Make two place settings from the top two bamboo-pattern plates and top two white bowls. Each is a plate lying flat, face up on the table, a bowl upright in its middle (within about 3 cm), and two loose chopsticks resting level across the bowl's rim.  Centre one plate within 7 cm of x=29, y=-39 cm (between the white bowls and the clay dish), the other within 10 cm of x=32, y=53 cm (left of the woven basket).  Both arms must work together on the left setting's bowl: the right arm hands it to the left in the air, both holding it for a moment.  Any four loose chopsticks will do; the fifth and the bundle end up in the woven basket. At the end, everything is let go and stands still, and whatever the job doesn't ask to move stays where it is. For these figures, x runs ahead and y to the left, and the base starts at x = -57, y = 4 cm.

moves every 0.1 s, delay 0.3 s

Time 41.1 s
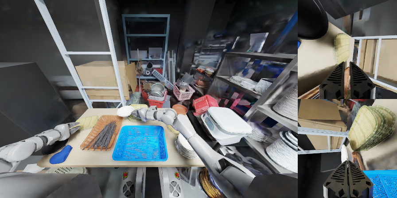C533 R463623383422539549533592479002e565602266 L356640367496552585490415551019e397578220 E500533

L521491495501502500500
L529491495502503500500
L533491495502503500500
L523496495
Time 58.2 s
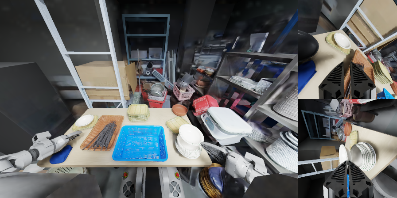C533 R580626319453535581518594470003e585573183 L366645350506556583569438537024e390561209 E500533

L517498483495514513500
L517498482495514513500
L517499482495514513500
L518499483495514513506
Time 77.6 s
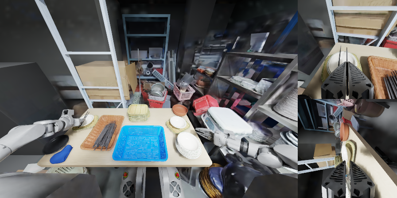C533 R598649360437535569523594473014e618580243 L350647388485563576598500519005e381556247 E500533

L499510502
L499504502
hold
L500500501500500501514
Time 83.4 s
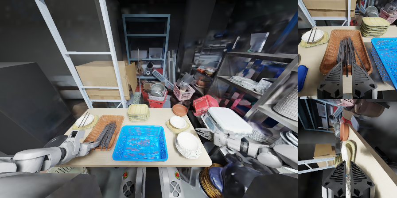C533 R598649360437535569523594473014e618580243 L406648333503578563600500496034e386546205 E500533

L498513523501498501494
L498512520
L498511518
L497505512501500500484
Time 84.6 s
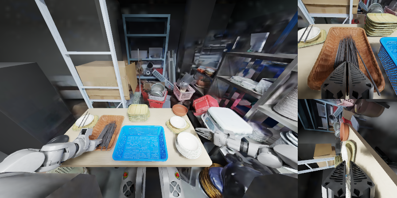C533 R598649360437535569523594473014e618580243 L406658344500578563600500499005e384553216 E500533

L503458495514500499496
L501461494513500499496
L501478496508500500496
L500495497
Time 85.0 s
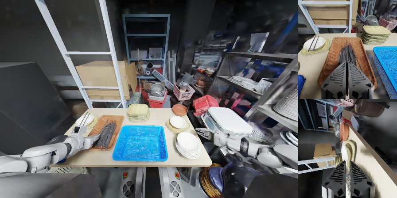C533 R598649360437535569523594473014e618580243 L406642344501569573600501499005e387549206 E500533

hold
hold
hold
L515499505500502500496
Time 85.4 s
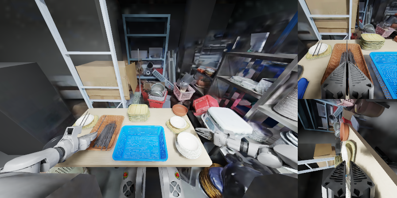C533 R598649360437535569523594473014e618580243 L406635342501562579600501499005e390547198 E500533

L529498510500504500496
L530497512500505499496
L530497513500506499496
L533498513500506500496
L537497514500506500496
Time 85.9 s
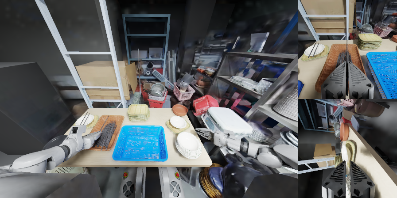C533 R598649360437535569523594473014e618580243 L413634344503562579600500495005e389548201 E500533

L525496511500504500496
L524496511500504500496
L531498512500505500496
L536496514501507500496
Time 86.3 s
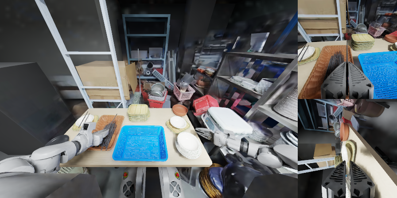C533 R598649360437535569523594473014e618580243 L425634349509562578599500488005e386551208 E500533

L523495511501505500496
L523497510500504500496
L531499511500505500496
L536495514501506501496
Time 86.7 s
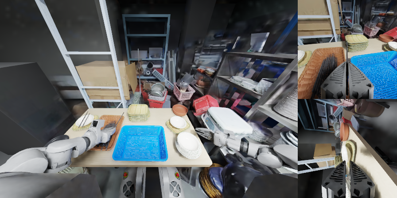C533 R598649360437535569523594473014e618580243 L437633353515562577598500481005e384554216 E500533

L523495511501504501496
L523494511501504500496
L530498510500505500496
L534496513501506501496
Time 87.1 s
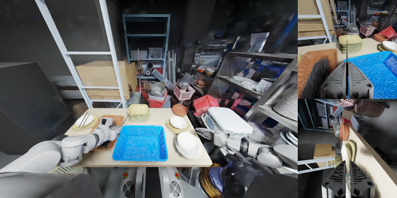C533 R598649360437535569523594473014e618580243 L448634356520562576597500475005e383557225 E500533

L521494512501504501496
L521494512501504500496
L530499510500505500496
L534497512501506500496
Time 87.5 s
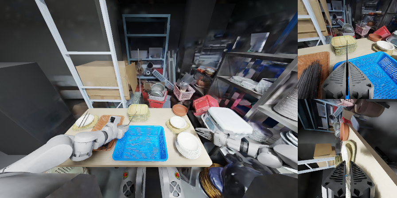C533 R598649360437535569523594473014e618580243 L459634358524562574595500469005e383560234 E500533

L521493513502504500496
L520494512502503501496
L528498510501504501496
L534495513501506500496
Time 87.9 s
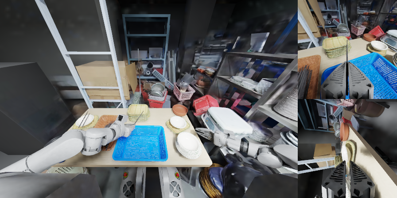C533 R598649360437535569523594473014e618580243 L472634361531562572592499462005e384565244 E500533

L521493513501504500496
L522494512501503500496
L531499509501505500496
L535497512501506500496
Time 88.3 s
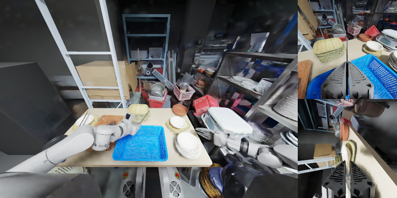C533 R598649360437535569523594473014e618580243 L484634364535562570590499456005e388571253 E500533

L522495510501503500496
L523495510501503500496
L530499509500505500496
L535497511501506500496
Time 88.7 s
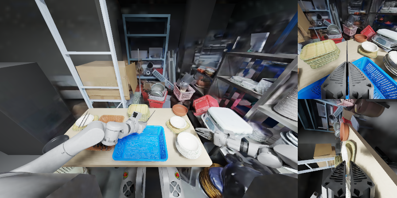C533 R598649360437535569523594473014e618580243 L496634366540562568587499450005e393576261 E500533

L523496510501504500496
L524497509501504500496
L531499508500505500496
L536498509500505500496
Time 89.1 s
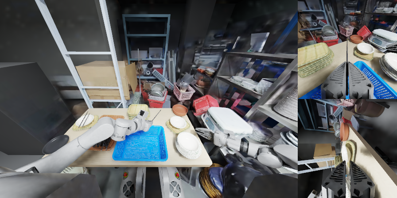C533 R598649360437535569523594473014e618580243 L507634369544562565583499445005e400581269 E500533

L523496509501503500496
L524497508501504500496
L531500508500505500496
L536498510500506500496
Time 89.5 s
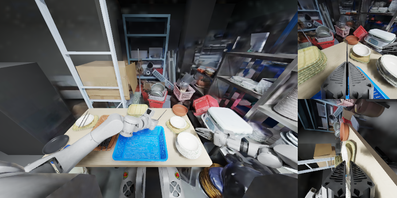C533 R598649360437535569523594473014e618580243 L518635371547562562580499440005e406583276 E500533

L524497508501504500496
L524497508501504500496
L531499508500505500496
L536497510500506500496
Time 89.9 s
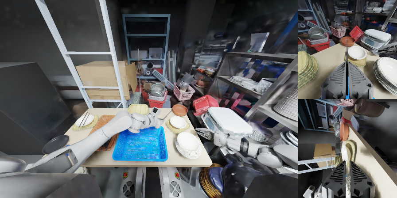C533 R598649360437535569523594473014e618580243 L531635374552562559575499434005e414584284 E500533

L524497508501504500496
L524497508501504500496
L531499508500505500496
L536497510500505500496
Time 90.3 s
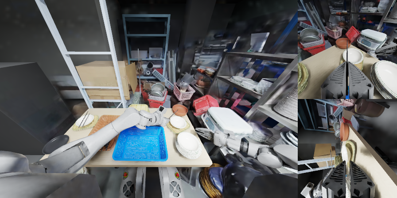C533 R598649360437535569523594473014e618580243 L541635376556562555571499430005e420583291 E500533

L525496509501503500496
L525501508501504499496e515489517
L530509507500505500496e518488518
L529507511500504500496
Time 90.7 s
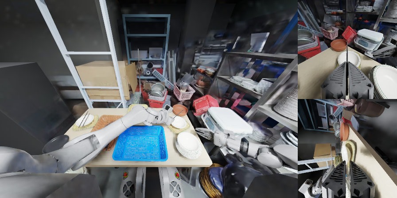C533 R598649360437535569523594473014e618580243 L554635378559562552566500425005e429581298 E500533

L520516508
L512528505501502500496
L505523502
L501521502
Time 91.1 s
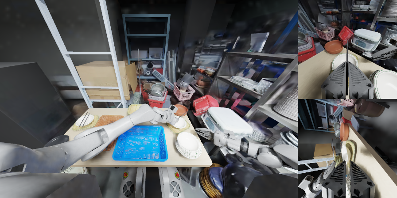C533 R598649360437535569523594473014e618580243 L565639380562562548561500421005e436578304 E500533

L500525502
L500524500
L500515500
L500507500
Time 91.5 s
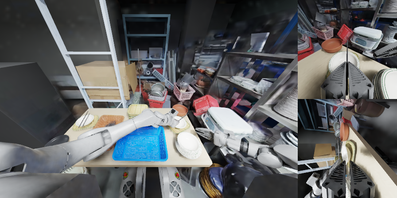C533 R598649360437535569523594473014e618580243 L567649381563562548560501420005e439579304 E500533

L500503499
L500501499499500500514
L500501499500500500511
L500501500500500500509
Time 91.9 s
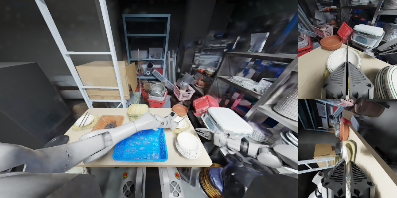C533 R598649360437535569523594473014e618580243 L567655381563562548560500420005e440580303 E500533

hold
hold
hold
L500490500
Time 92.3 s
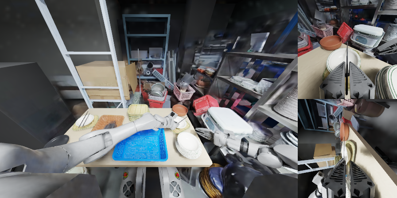C533 R598649360437535569523594473014e618580243 L567655381563562548560500420015e440580303 E500533

L500481500
L499474502
L499473501
L499473501
L499474501
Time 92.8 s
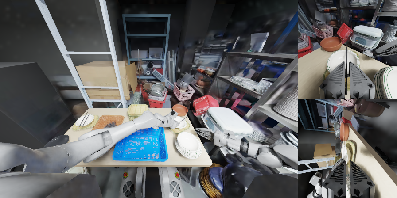C533 R598649360437535569523594473014e618580243 L567651381563562547560500420015e440579304 E500533

L499485501
L499494501
hold
hold
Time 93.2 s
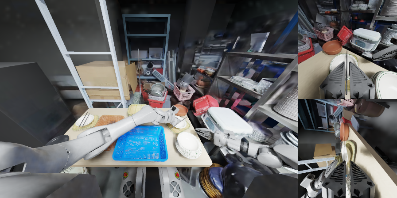C533 R598649360437535569523594473014e618580243 L567641381563562547560500420015e438577305 E500533

L499499502
L499499502
hold
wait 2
L488491496499497500500
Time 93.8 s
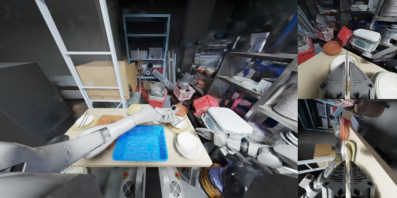C533 R598649360437535569523594473014e618580243 L567640381563562548560500420015e437577305 E500533

L476482492498494500500
L469486487498494501500
L467494486498494501500
L466497487498494501500
L466500487498494501500
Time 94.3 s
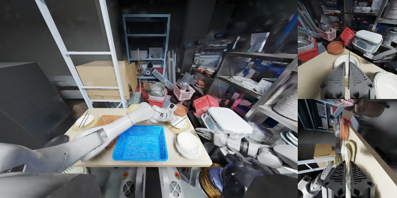C533 R598649360437535569523594473014e618580243 L560634380560562551565499424015e434579302 E500533

L465502488498494501500
L465503488498494501500e477503483
L480504491499497500500e483498492
L478502495500496500500
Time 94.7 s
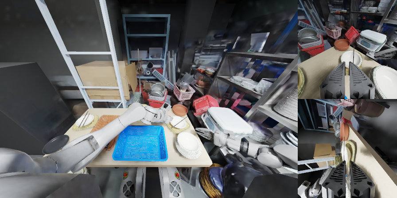C533 R598649360437535569523594473014e618580243 L548631378555564554571499430015e427583296 E500533

L470501493499495500500
L465503491498494501500
L479505492498497501500
L480504491498497501500e484495492
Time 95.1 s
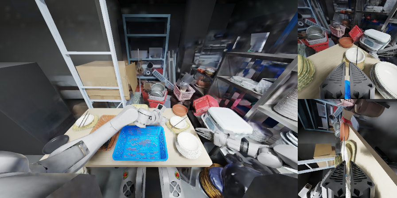C533 R598649360437535569523594473014e618580243 L535632375550565558577498436015e419583290 E500533

L471501492499495500500e479493488
L463500494499493501500
L478503494499496501500
L479504493499497500500
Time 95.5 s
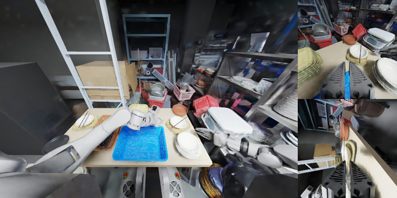C533 R598649360437535569523594473014e618580243 L524632372546567559580497441015e413583285 E500533

L471502492499495500500
L465503490498494501500
L480503492498496500500
L479503493499496500500
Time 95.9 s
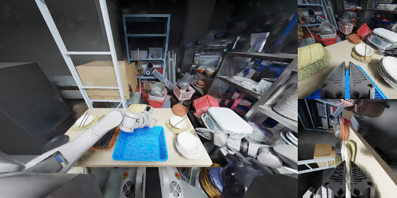C533 R598649360437535569523594473014e618580243 L512632371541567562585497447015e406582279 E500533

L471501492499495500500
L465503490498494501500
L480504492498496501500
L480503493498496500500
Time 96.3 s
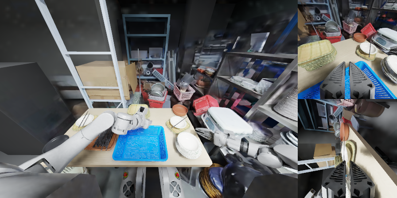C533 R598649360437535569523594473014e618580243 L501632369536568563588497453015e401580272 E500533

L471501493499495500500
L464503491499494501500
L481505491498497500500
L481504491498496500500
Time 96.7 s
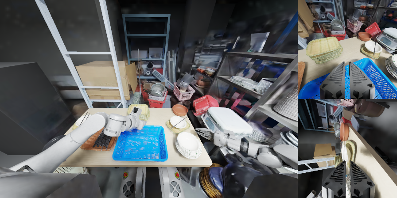C533 R598649360437535569523594473014e618580243 L490632367531570565591497459015e396577266 E500533

L472501492498494500500
L466503490498494500500
L480505491499497500500
L482507488498497500500
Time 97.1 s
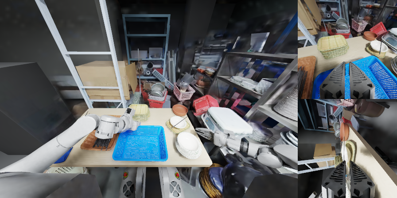C533 R598649360437535569523594473014e618580243 L479632365526571566594497466015e391573259 E500533

L472503489498495500500
L468504486498494500500
L483507488498496500500
L484508485497496500500
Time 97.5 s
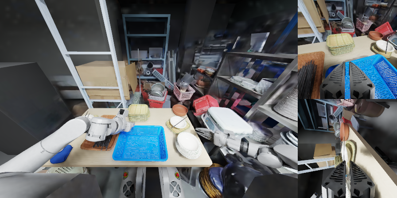C533 R598649360437535569523594473014e618580243 L467632362521572567596497473015e387569252 E500533

L474504485498495500500
L469506481498494501500
L484508485498496500500
L484508484498496500507
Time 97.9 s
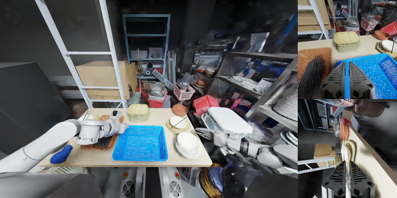C533 R598649360437535569523594473014e618580243 L456632359516573567598497480015e385565244 E500533

L474505483499494500507e499490474
L472508477498494500505e500490468
L474511473497494500507
L474511471497493500506
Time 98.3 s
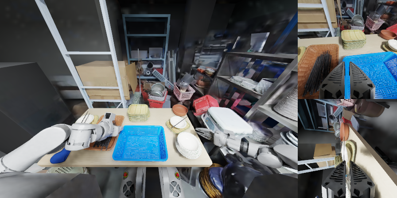C533 R598649360437535569523594473014e618580243 L446633354510574567599498487019e384562234 E500533

L475511470497493500500
L487508480498496500500
L486508481498497500506
L479506478498495500506
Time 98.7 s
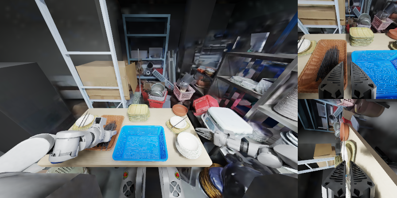C533 R598649360437535569523594473014e618580243 L434635345503575566600499497026e385559221 E500533

L475509472498494500500
L486507481498496500500
L487510485498496500505
L485511489499496500505
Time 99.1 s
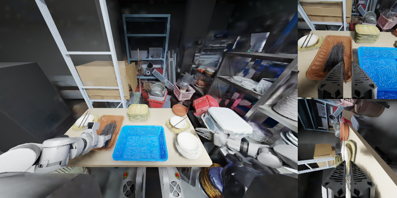C533 R598649360437535569523594473014e618580243 L427637339499576564600499502030e387557212 E500533

L483512489499496500500
L487509492499497500500
L492508499
L496508504
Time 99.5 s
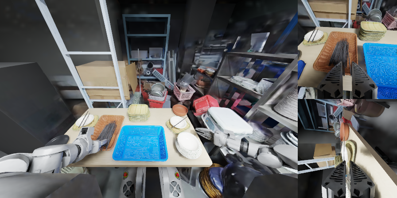C533 R598649360437535569523594473014e618580243 L420641332495578563600500509034e390555205 E500533

L499507506
L500505506
L500505506
L500504505
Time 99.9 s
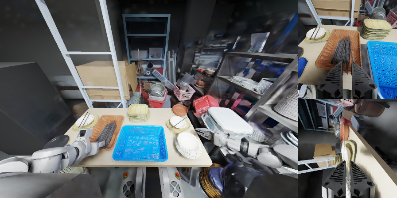C533 R598649360437535569523594473014e618580243 L417645331493579562599500511035e390556204 E500533

L500504505
L500504505
L500503504
L500501503
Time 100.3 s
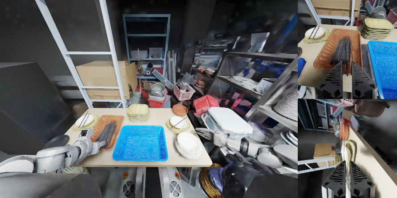C533 R598649360437535569523594473014e618580243 L417647333493579562599500511035e390557206 E500533

hold
hold
hold
hold
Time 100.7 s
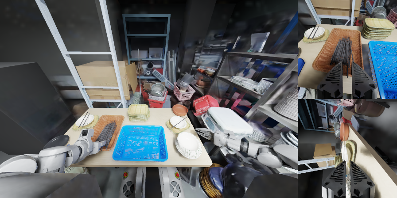C533 R598649360437535569523594473014e618580243 L416648334493578562599500511035e390558207 E500533

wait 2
L499509508501498500489
L498517516501497500489
L496517520501497501488
L495514521501498501494
L495513518
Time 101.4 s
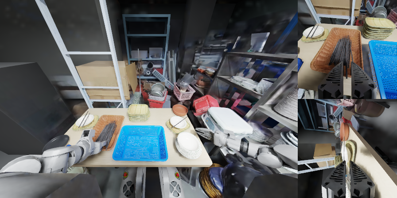C533 R598649360437535569523594473014e618580243 L417651335493578562599499512026e390560209 E500533

L495512516
L498506509501500500484
L499500504501500500484
hold
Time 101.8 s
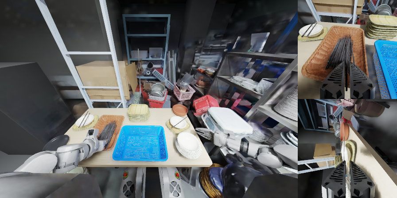C533 R598649360437535569523594473014e618580243 L416658342491578562599500514016e390565215 E500533

hold
hold
L500490497
L500479495
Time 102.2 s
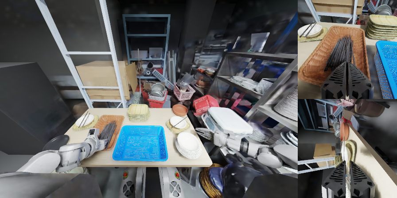C533 R598649360437535569523594473014e618580243 L416659343491577563599500514005e389566217 E500533

L501465495507500501496
L502456496513500502496
L504458494514500501496
L503461494513500501496
L501479495507500500496
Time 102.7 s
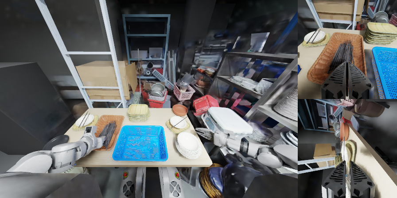C533 R598649360437535569523594473014e618580243 L415647344490572569599501514005e390562211 E500533

L501496495
hold
hold
hold
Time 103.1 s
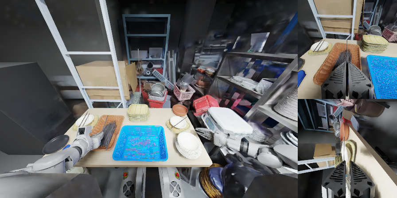C533 R598649360437535569523594473014e618580243 L416634343489561578599500514005e393557200 E500533

hold
L514499507500503500496
L527498514500506500496
L528498514500506500496
L528497515500506501496
L532498515500507500496
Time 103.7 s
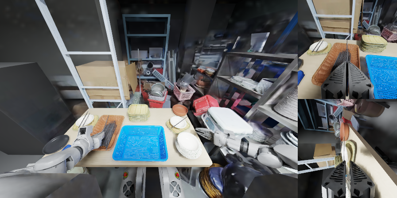C533 R598649360437535569523594473014e618580243 L419635344491561578599500511005e393557202 E500533

L534496518500508500496
L522498512500505500496
L522498512500505501496
L529500513500506500496
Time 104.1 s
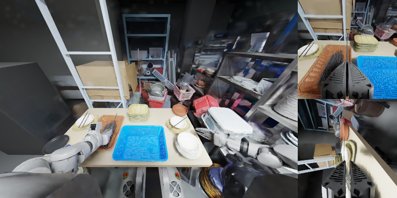C533 R598649360437535569523594473014e618580243 L430634349497561579600500504005e390561209 E500533

L533497517500507500496
L521497512500505501496
L521497512501505501496
L529501512500506500496
